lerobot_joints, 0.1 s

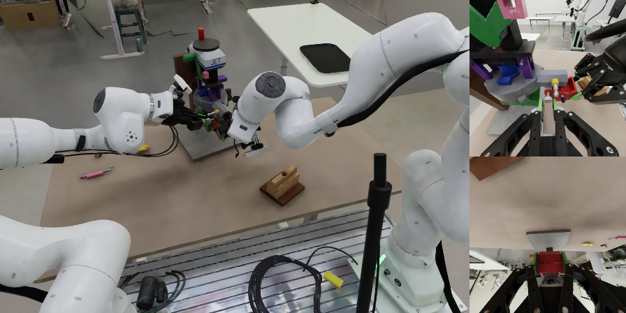R joints 80 -5 -35 -134 -47 152 -107, 442 0 157, 55 13 -82, -21 98 2, 55. L joints -112 -59 89 -141 37 171 35, 502 74 187, 22 -83 -51, -97 -26 0, 24. Camera -397 231 834, 72 -21 -66, -28 -96 0
{"right_j1.pos": 79.5, "right_j2.pos": -4.8, "right_j3.pos": -34.5, "right_j4.pos": -133.8, "right_j5.pos": -47.2, "right_j6.pos": 152.0, "right_j7.pos": -107.4, "right_grip.pos": 63, "left_j1.pos": -112.3, "left_j2.pos": -59.3, "left_j3.pos": 88.5, "left_j4.pos": -140.5, "left_j5.pos": 37.0, "left_j6.pos": 170.8, "left_j7.pos": 34.6, "left_grip.pos": 28}

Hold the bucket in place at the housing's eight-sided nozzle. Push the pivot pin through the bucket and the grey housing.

{"right_j1.pos": 79.5, "right_j2.pos": -4.8, "right_j3.pos": -34.5, "right_j4.pos": -133.8, "right_j5.pos": -47.2, "right_j6.pos": 151.9, "right_j7.pos": -107.4, "right_grip.pos": 17, "left_j1.pos": -110.5, "left_j2.pos": -60.0, "left_j3.pos": 88.5, "left_j4.pos": -141.9, "left_j5.pos": 37.2, "left_j6.pos": 170.7, "left_j7.pos": 35.6, "left_grip.pos": 28}
